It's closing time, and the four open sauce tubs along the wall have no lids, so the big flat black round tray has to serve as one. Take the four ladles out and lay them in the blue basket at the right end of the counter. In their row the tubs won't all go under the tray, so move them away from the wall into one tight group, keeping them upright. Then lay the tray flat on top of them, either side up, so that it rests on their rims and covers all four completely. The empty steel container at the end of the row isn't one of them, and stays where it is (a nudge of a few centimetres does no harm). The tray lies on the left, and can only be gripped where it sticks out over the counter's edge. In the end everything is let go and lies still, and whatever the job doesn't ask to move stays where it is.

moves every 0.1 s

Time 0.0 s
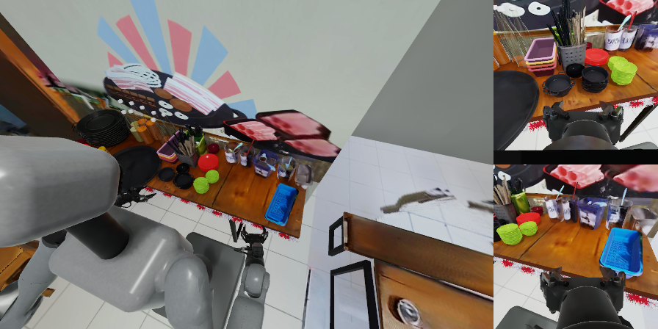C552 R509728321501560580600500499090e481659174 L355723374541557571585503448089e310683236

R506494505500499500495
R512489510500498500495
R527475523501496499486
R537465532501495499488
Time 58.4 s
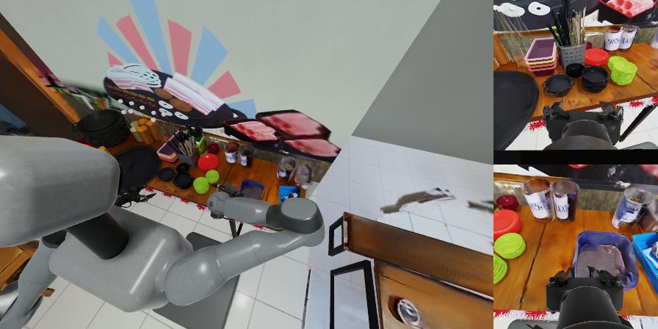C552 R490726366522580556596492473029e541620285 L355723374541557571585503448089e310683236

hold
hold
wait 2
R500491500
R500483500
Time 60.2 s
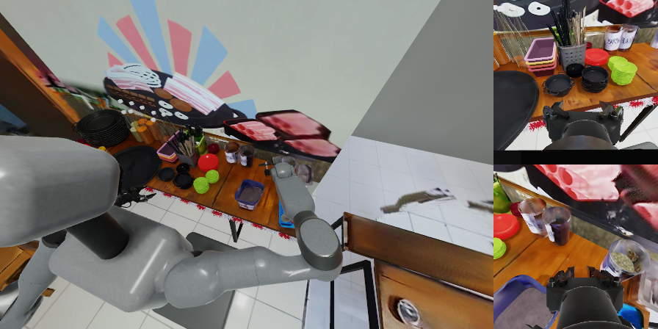C552 R537712400491579560596491526031e545616268 L355723374541557571585503448089e310683236

R561500539500487497505
R557504535499488497500
R544503526500492497500
R529503518500495497500
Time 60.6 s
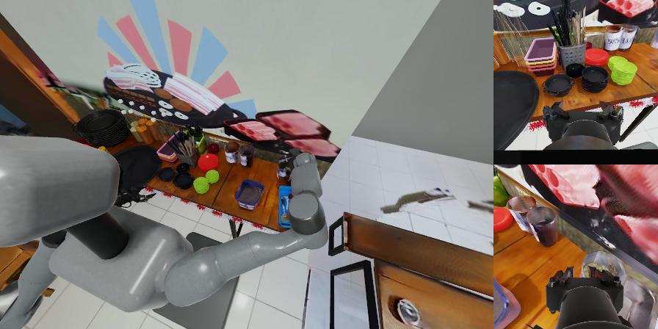C552 R555712411484579559591489540034e541616284 L355723374541557571585503448089e310683236

R514503509
R506501504
hold
R500498501
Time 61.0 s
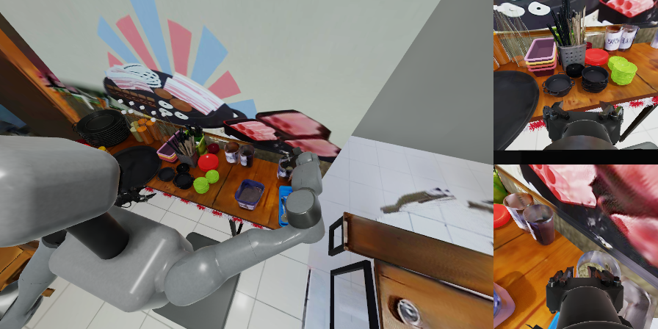C552 R558713413484580558590488542034e540617287 L355723374541557571585503448089e310683236

R500498501
R500498501
R500498501
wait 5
R500504502
R500509503
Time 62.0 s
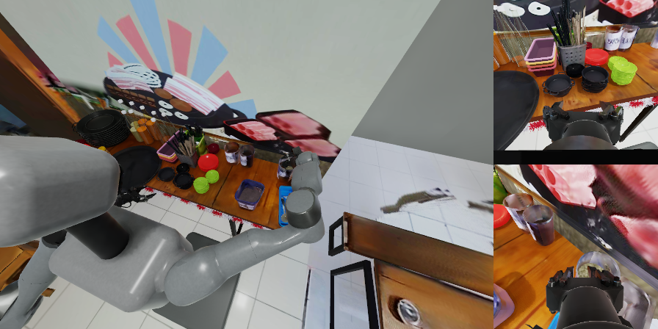C552 R558713413484579559590488542034e540618288 L355723374541557571585503448089e310683236

R498520506
R497528507
R496532508
R497532508
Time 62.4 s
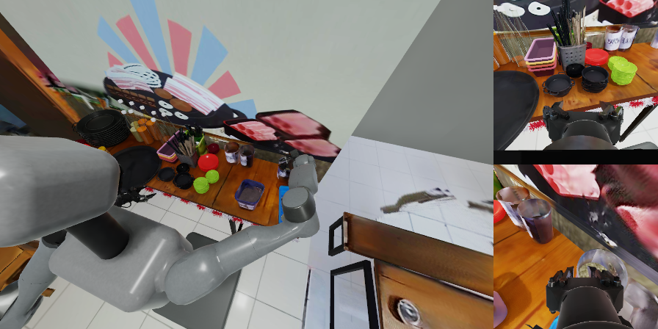C552 R557722416484579559590487542034e539622292 L355723374541557571585503448089e310683236

R498525506
R498518503
R499509502499500501465
R500504501500500501465
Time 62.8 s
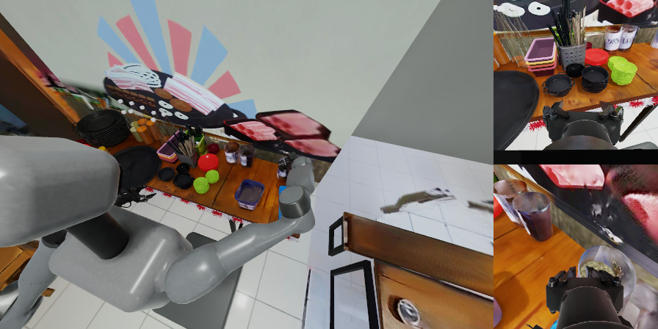C552 R556728418483580558590488542016e538625296 L355723374541557571585503448089e310683236

R500501501500500500476
R500501500500500500493
R500501500500501500493
R500501500500501500493
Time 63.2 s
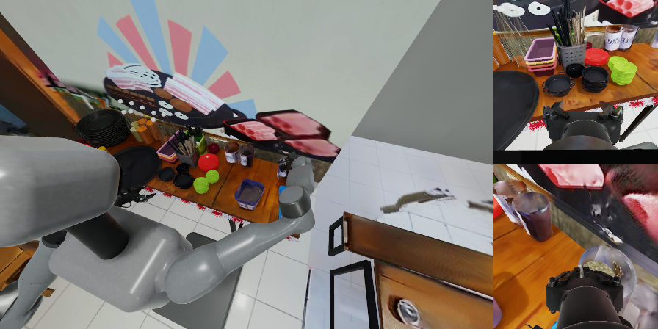C552 R556728418484580558590488541007e538625296 L355723374541557571585503448089e310683236

R500496500
R500490500
R500485500
R500481502
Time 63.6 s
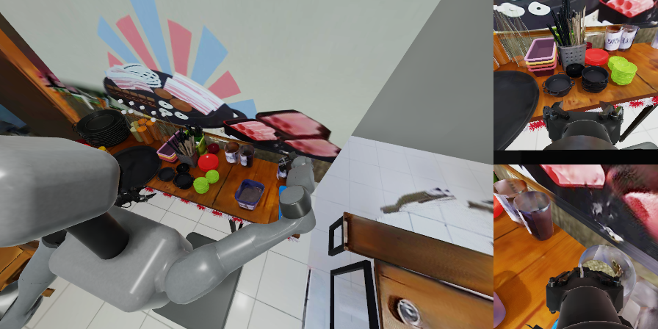C552 R556727416484581556590490541007e538624295 L355723374541557571585503448089e310683236

R501482505
R502485507
R502488507
R502489506
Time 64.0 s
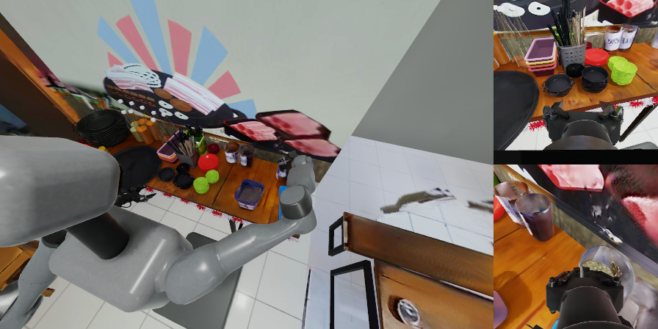C552 R556725416484581557590489541007e538623294 L355723374541557571585503448089e310683236

R501491505
R501493504
R500496503
R500498502
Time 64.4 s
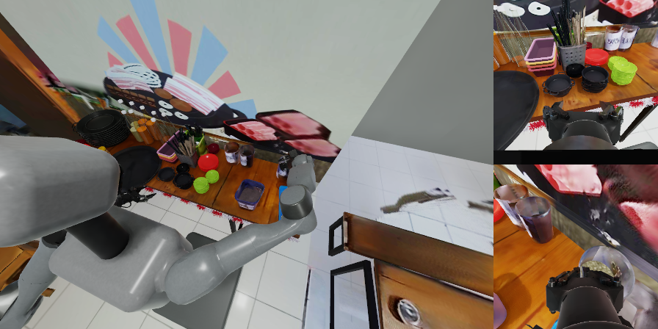C552 R556723417484580558590489541007e538623294 L355723374541557571585503448089e310683236

hold
hold
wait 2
R492500498
R484500496
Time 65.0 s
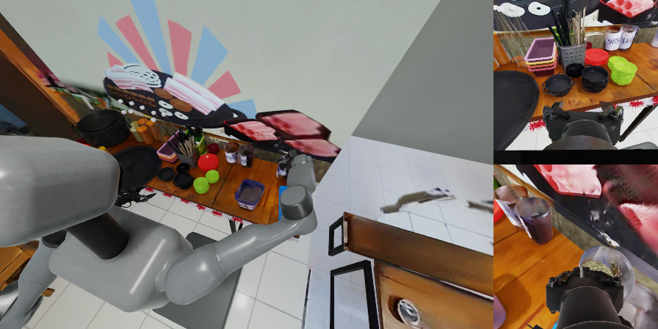C552 R555723417484580558591488541007e539622293 L355723374541557571585503448089e310683236

R463500490
R449501485
R437500480
R435500477
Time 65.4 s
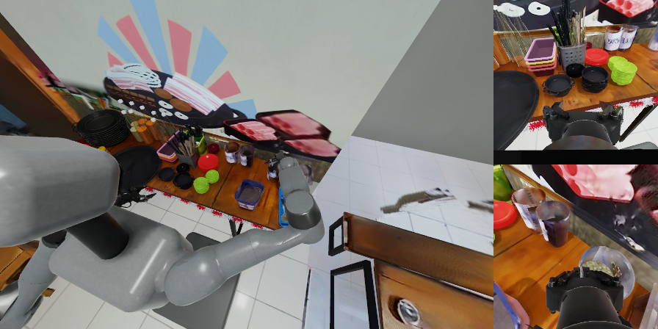C552 R536723412485580558591488540007e541618286 L355723374541557571585503448089e310683236

R436500475
R436499475
R439499477
R442500479
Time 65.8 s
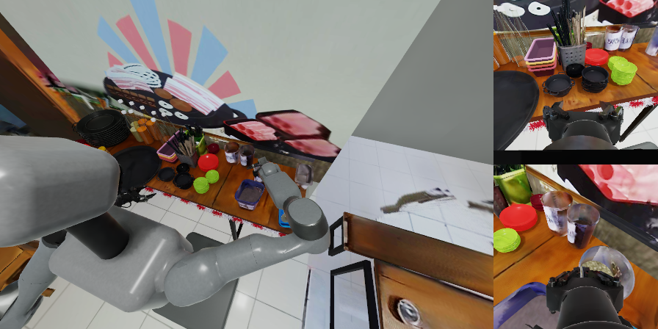C552 R513723404485580558591488540007e542616280 L355723374541557571585503448089e310683236

R461507485
R476514490
R491516495
R494515496
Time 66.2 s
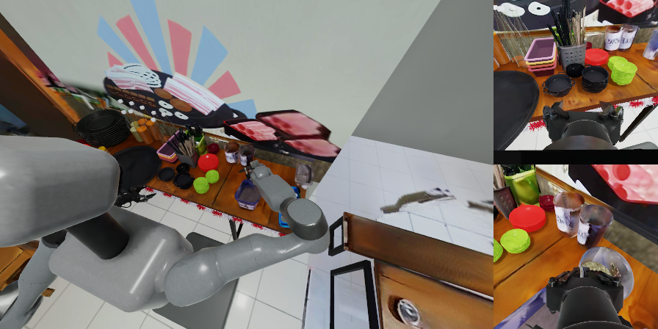C552 R505725402484579559591488540008e542617281 L355723374541557571585503448089e310683236

R497511495498499500523
R499508494498499500523
R500508493498499499519
R501509493498499499505
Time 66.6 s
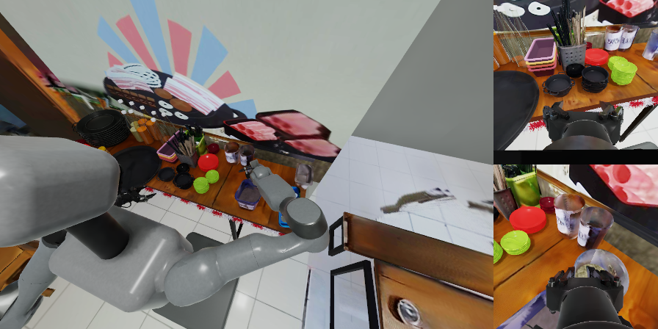C552 R505724403484578560590488541029e542617281 L355723374541557571585503448089e310683236

R499511491
R499512490497500500500
R499512490497500500500
R499511491
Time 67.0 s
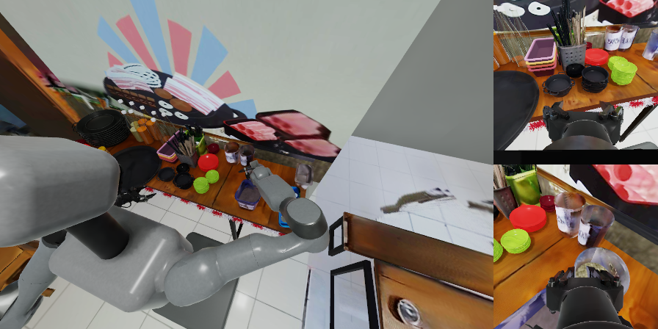C552 R505726402484579559590488541029e542617281 L355723374541557571585503448089e310683236

R499507494
R499504497
R500502499
hold
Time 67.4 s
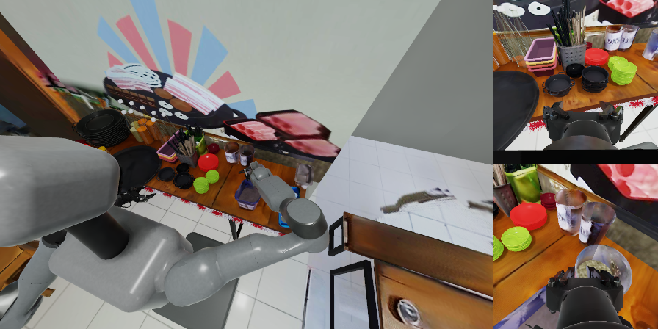C552 R505727401484579558590488541029e542617281 L355723374541557571585503448089e310683236

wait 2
R500492500
R500483500
R498464505
R497450508
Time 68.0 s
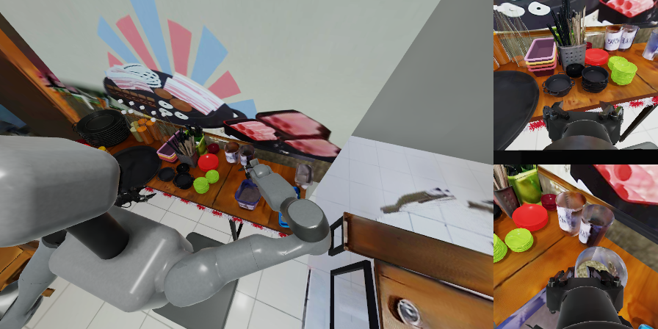C552 R505720400484581557590489541029e542615281 L355723374541557571585503448089e310683236

R490457529502497501500
R484474547502495501500e479480539
R479491559500494500500e471485559
R476500561499493500500
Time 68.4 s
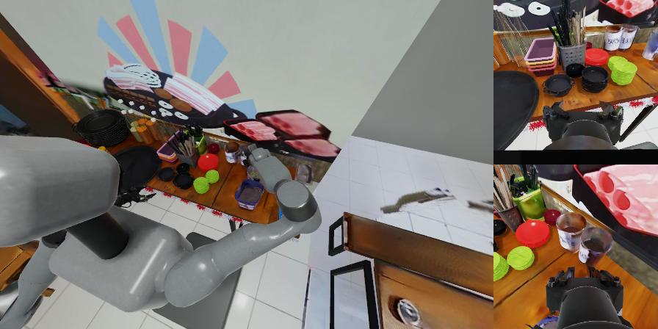C552 R499711418478580556588491547029e535609293 L355723374541557571585503448089e310683236

R475502562500493500506
R476503559500494500506
R482502544500496500505
R487501529500497500500
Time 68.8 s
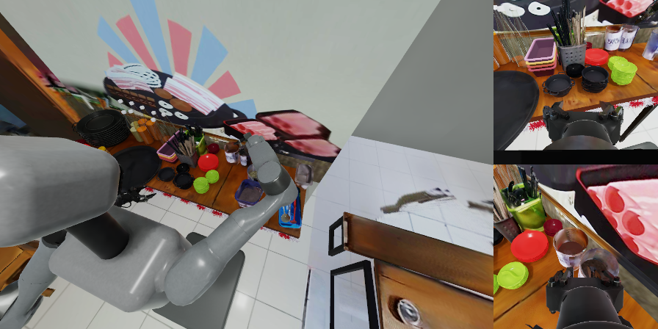C552 R491712437474580554584492553034e524612311 L355723374541557571585503448089e310683236

R494500514
R497499507e493497506
R499499502e496496502
R500498501
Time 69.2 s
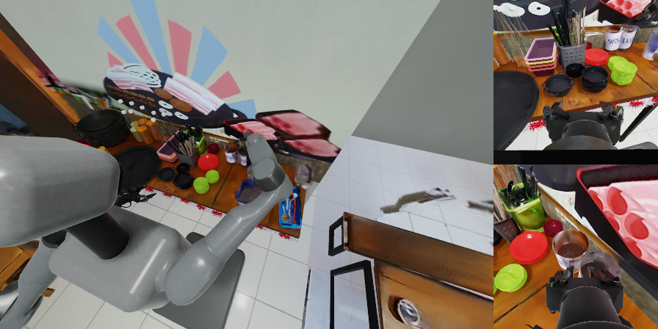C552 R491713439473580553584492554035e521613315 L355723374541557571585503448089e310683236

R500496502
R499497502
R499497502
R499498501
hold
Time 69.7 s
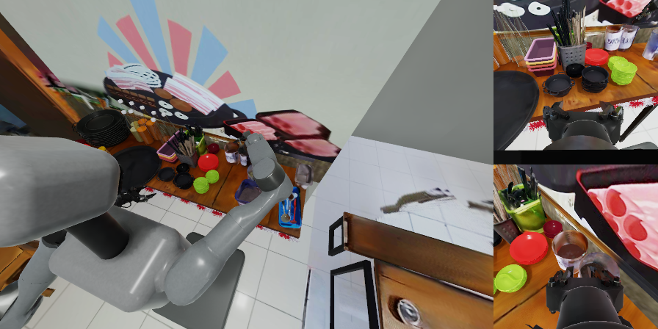C552 R491712440473580554584492554035e521612315 L355723374541557571585503448089e310683236

hold
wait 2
R499504501
R499508503
R497520505
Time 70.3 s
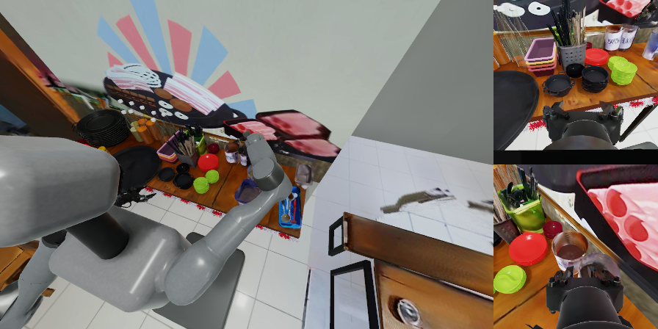C552 R490713441473580554584492554035e520614316 L355723374541557571585503448089e310683236

R496529507
R495534507
R495533508
R496525506
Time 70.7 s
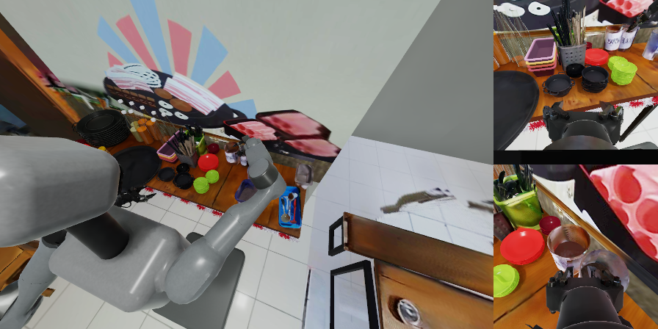C552 R489724444473580554584492554035e518620320 L355723374541557571585503448089e310683236

R497518503
R499508502500500500465
R499504500500500500465
R500502500500500500476
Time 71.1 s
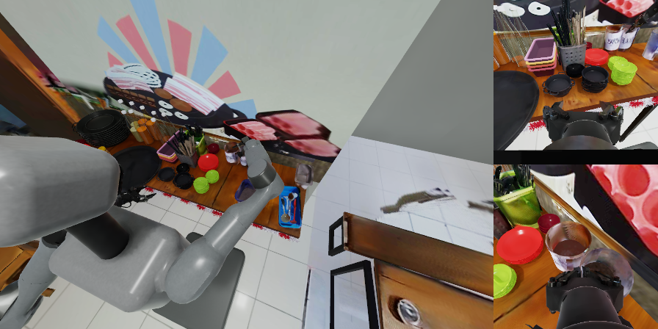C552 R488727445473580554584492554006e517622322 L355723374541557571585503448089e310683236

R499502499500500500494
R499502499500500500494
R499502499500500500494
R499497499
R499491499
R499486500
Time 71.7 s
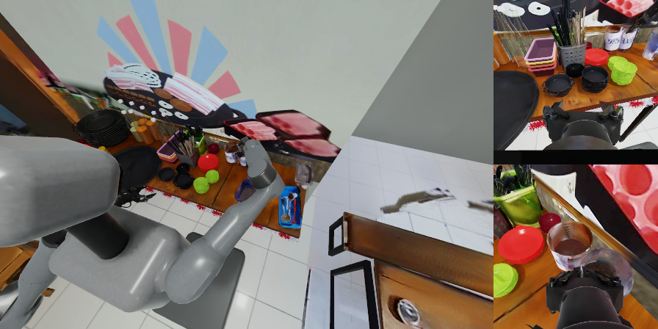C552 R488727444473581553584492554006e517622321 L355723374541557571585503448089e310683236

R501481502
R503482505
R503485507
R503489506
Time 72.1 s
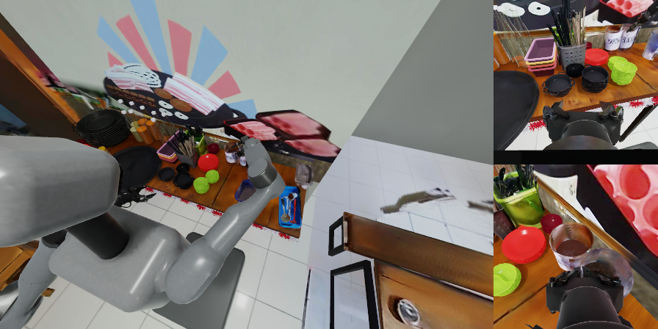C552 R487725443473581552584493554006e517620321 L355723374541557571585503448089e310683236

R502490505
R502490506
R502490506
R503491505
R501494504
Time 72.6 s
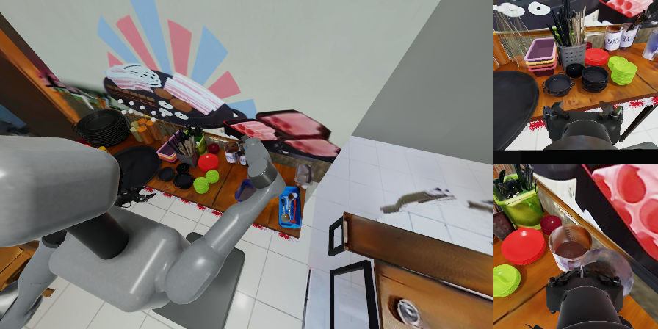C552 R488723444473580553584492554006e517620321 L355723374541557571585503448089e310683236

R501496503
R500498501
hold
hold
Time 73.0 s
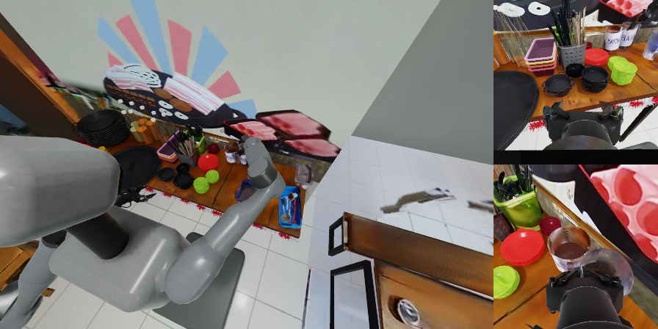C552 R488722444473580554584492554006e518619320 L355723374541557571585503448089e310683236

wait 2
R503500492
R507500483
R501500465
R493501451
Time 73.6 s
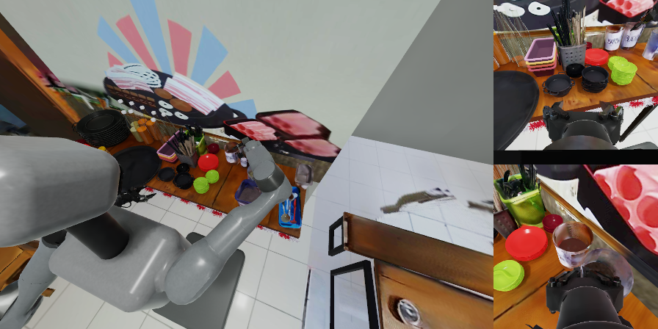C552 R488722436474580554584491553006e523616314 L355723374541557571585503448089e310683236

R472501444
R460501446
R454500446
R453500446
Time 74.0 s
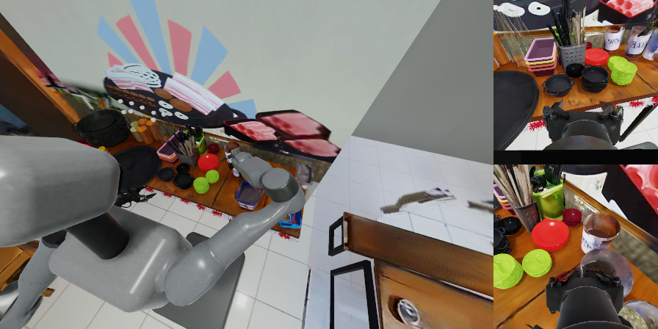C552 R474723415475580554584491553006e529611304 L355723374541557571585503448089e310683236

R458499444
R462500442
R475500440
R486501440e520506467
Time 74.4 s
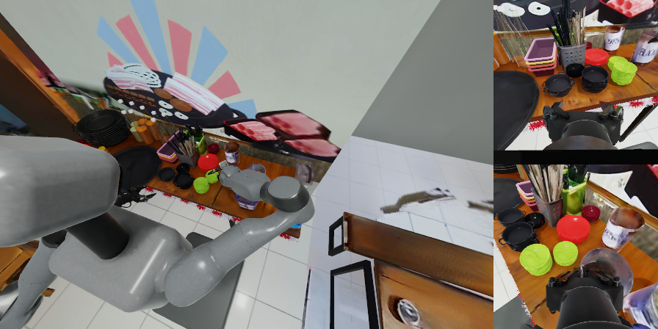C552 R461722393474580554584491554006e534610295 L355723374541557571585503448089e310683236

R496503440e522509461
R499502441
R499508456
R500514472
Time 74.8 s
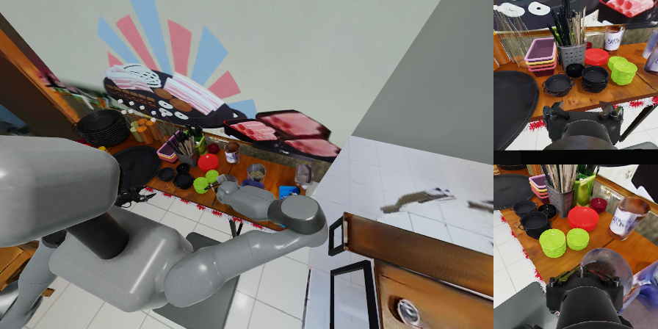C552 R460723375473580554584491554006e540613283 L355723374541557571585503448089e310683236

R500515487
R500515491
R499509495499499500524
R499504496499499500524
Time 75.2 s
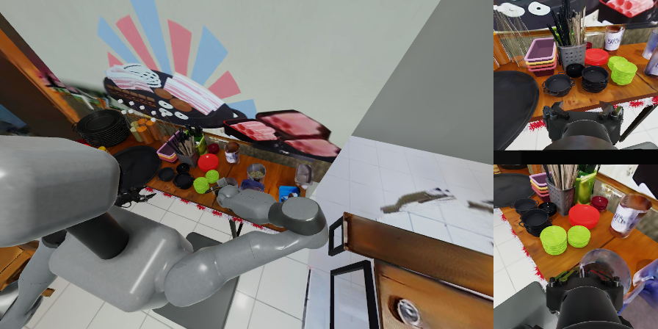C552 R460725374473579555584491554017e541614283 L355723374541557571585503448089e310683236

R500504496499500500519
R500507494498500499506
R500508492
R499509491
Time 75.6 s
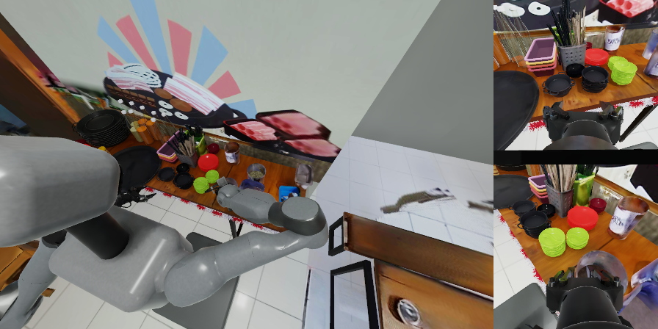C552 R461725374474579556584491553029e541614283 L355723374541557571585503448089e310683236

R499509491
R499507493
R499504495
R500503497
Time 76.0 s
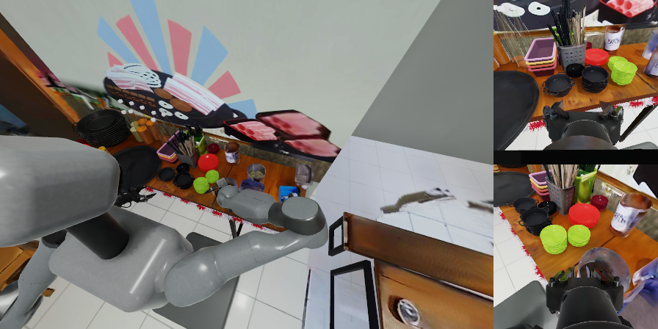C552 R460726373474580554584491553029e541614283 L355723374541557571585503448089e310683236

R500502499
hold
hold
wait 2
R500490500
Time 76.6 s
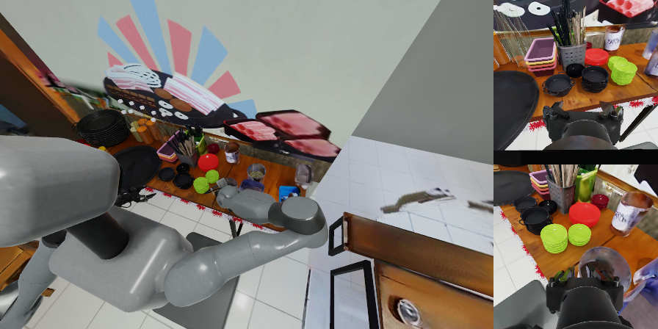C552 R461726372474580554584492554029e541614283 L355723374541557571585503448089e310683236

R500481500
R499461508
R500449513
R500459539503502501500
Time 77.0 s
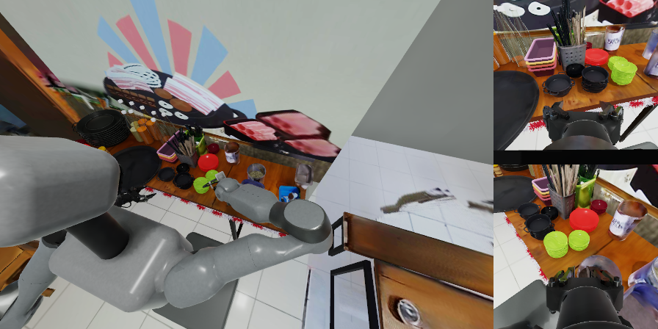C552 R460714375474581553584493553029e540609281 L355723374541557571585503448089e310683236

R501478560503503500500
R501494570501503499500
R498500571500503499500
R499501572500503500500e468495552
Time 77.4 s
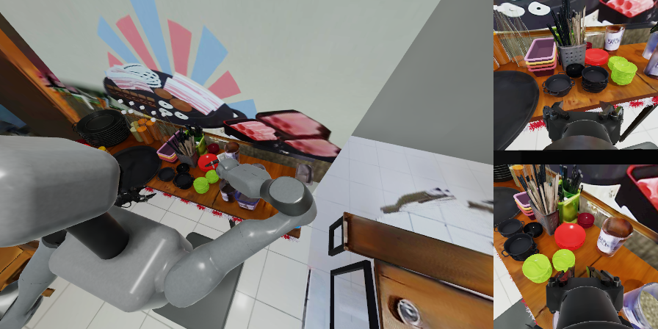C552 R461710402476580555587493549029e531606297 L355723374541557571585503448089e310683236

R498501571501503500500e466498549
R500501572501504499505
R498502571500503499505
R497501570500503499505
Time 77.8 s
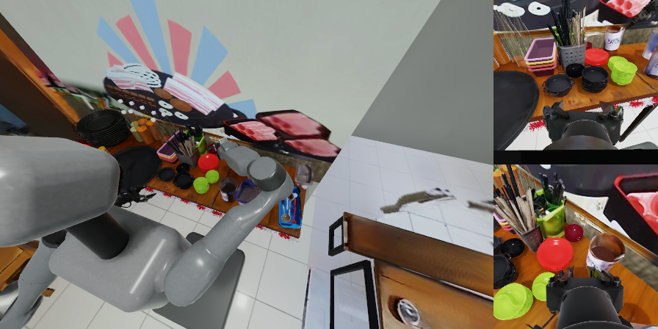C552 R462711430479580556589492544033e519607314 L355723374541557571585503448089e310683236

R497501568501504500500
R497501550
R497501533e475505520
R499500516e484499510
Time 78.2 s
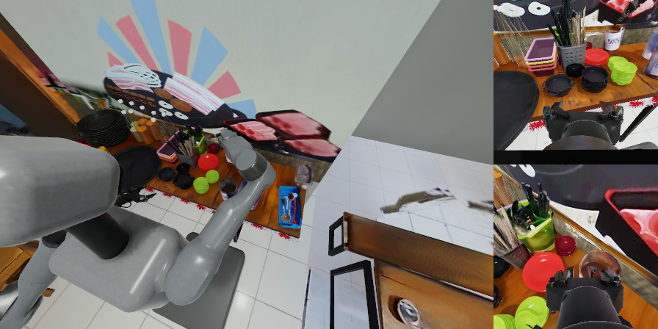C552 R461711447480580557590493542035e508612325 L355723374541557571585503448089e310683236

R500500506
hold
R501498501
R501498501
R501498501
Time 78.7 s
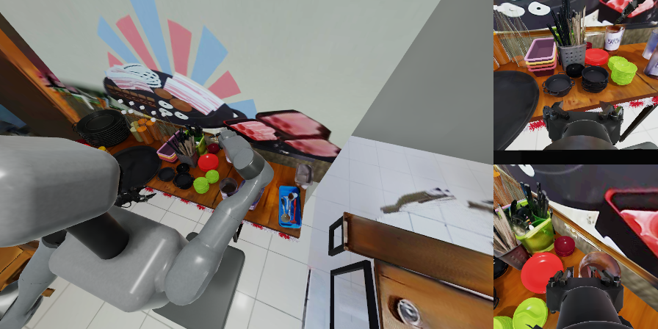C552 R461711448480580557590492542035e507611326 L355723374541557571585503448089e310683236

R500498501
hold
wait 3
R500504502
R499508503
